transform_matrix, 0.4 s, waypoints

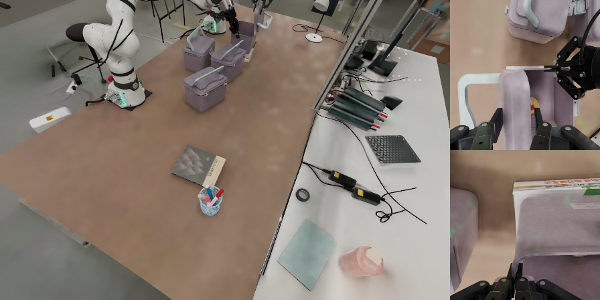R 318 214 165, 50 7 -86, -15 99 -1, 5. L 403 284 320, -14 -11 -99, -98 -12 15, 43. Camera 855 -1161 849, -21 55 -81, 89 45 8
right matrix: -0.855 -0.148 0.498 0.318 -0.131 0.989 0.068 0.214 -0.503 -0.007 -0.865 0.165; gripper: 0.005
left matrix: 0.136 -0.981 -0.136 0.403 -0.987 -0.123 -0.105 0.284 0.087 0.149 -0.985 0.320; gripper: 0.043

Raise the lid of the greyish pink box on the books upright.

right matrix: -0.854 -0.150 0.498 0.318 -0.133 0.989 0.069 0.214 -0.503 -0.007 -0.864 0.165; gripper: 0.000
left matrix: 0.141 -0.981 -0.135 0.407 -0.986 -0.127 -0.104 0.284 0.085 0.148 -0.985 0.323
